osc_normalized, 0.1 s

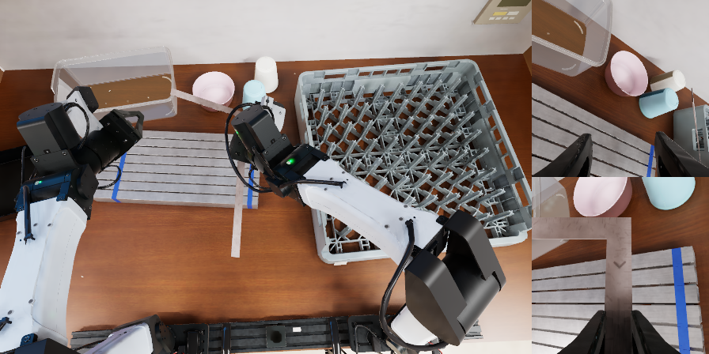R 408 58 172, 64 33 -69, -9 -86 -50, 17. L 418 279 242, 81 -23 -54, 18 -77 61, 40. Camera 71 25 795, 37 -2 -93, -4 -100 0

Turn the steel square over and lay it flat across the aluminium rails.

[0.001, 0.032, 0.001, -0.053, 0.017, -0.001, 1.00, -0.012, 0.078, -0.036, 0.033, 0.040, 0.015, 0.12]
